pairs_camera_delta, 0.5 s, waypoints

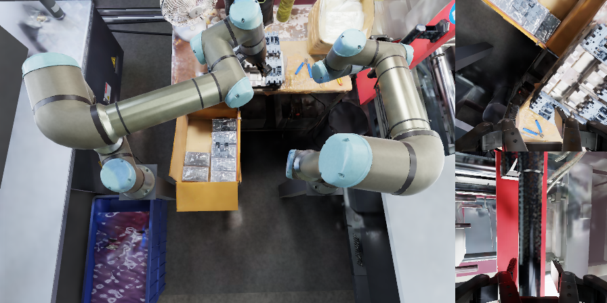R 605 -367 847, 94 -32 8, -33 -91 23, 47. L 115 -302 882, 24 10 97, -59 -77 23, 50. Camera 1109, 0 -24 -97

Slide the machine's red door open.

R: position x=-1 y=-31 z=+7 rotation rx=+0.0 ry=-1.3 rz=-5.4 grip=-1 | L: position x=+20 y=-25 z=-6 rotation rx=+1.7 ry=+2.9 rz=+6.2 grip=+1
